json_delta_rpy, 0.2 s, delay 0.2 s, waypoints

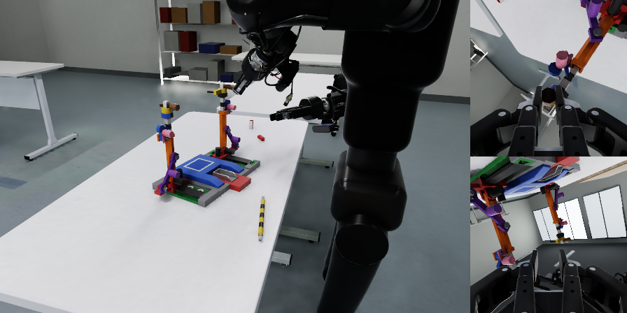R 288 -91 158, 63 77 -7, -72 63 29, 30. L 398 -43 249, 59 -53 -61, 20 82 -54, 17. Camera 28 912 470, 34 -85 -40, -93 -37 0

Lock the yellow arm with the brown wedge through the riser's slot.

{"right": {"position": {"x": 0.0, "y": 0.8, "z": -0.8}, "rotation": {"roll": -0.3, "pitch": -0.1, "yaw": 0.1}, "grip": 0.36}, "left": {"position": {"x": -6.9, "y": 6.1, "z": -0.8}, "rotation": {"roll": -0.1, "pitch": 0.0, "yaw": -0.2}, "grip": 0.00}}
